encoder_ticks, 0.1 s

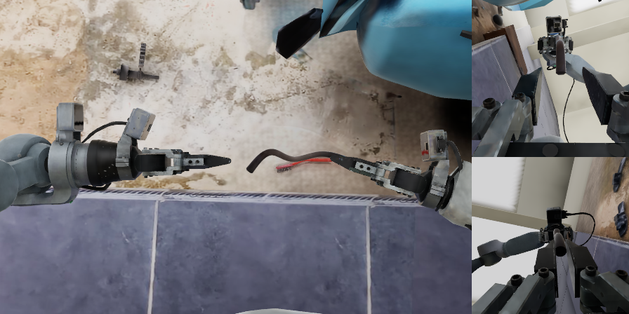R joints -61 39 -11 85 86 -30 -56, 334 -73 476, 20 98 1, 26 -5 -96, 11. L joints 33 -33 56 -75 -102 15 71, 317 91 464, 10 -99 7, -26 4 97, 37. Camera 106 49 1338, 24 3 -97, 11 -99 0
1353,2493,1926,3016,3025,1706,1407,11,2420,1670,2681,1191,893,2214,2853,37

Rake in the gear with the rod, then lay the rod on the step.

1354,2493,1926,3016,3025,1706,1407,0,2418,1661,2679,1180,889,2214,2834,35
